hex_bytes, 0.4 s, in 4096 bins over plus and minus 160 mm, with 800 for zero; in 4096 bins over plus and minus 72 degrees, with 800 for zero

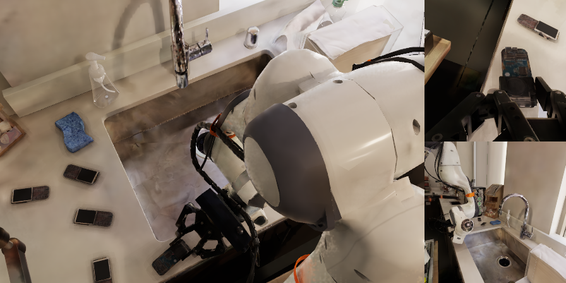R -73 921 237, -71 56 -43, -64 -24 73, 37. Camera 961, 0 87 49, 100 0 0

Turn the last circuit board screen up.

8918407C085F8AC454FEE
